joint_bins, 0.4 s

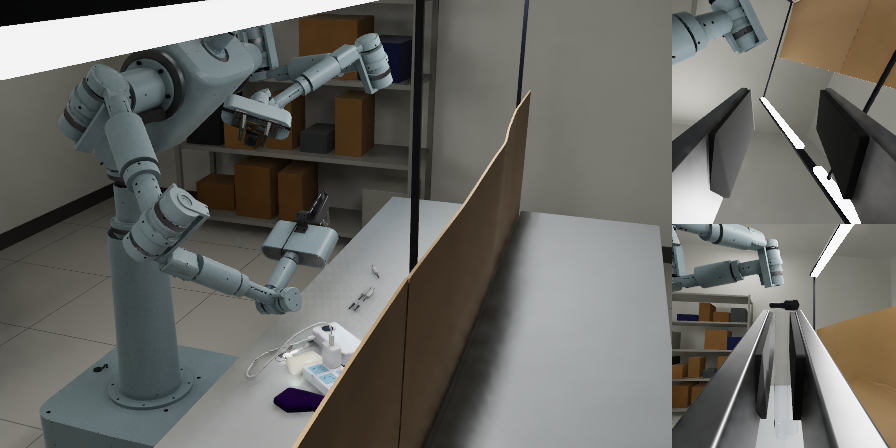R joints 5 56 -8 -79 32 -67 24, 388 -84 298, 9 88 46, 99 -10 1, 9. L joints -56 99 21 -117 11 57 46, 294 -249 489, 37 -92 -9, 87 38 -31, 42. Camera 1001 -1676 867, -32 88 -34, 94 34 0

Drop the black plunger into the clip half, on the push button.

128 128 128 128 128 128 128 10 51 132 145 120 77 102 64 123
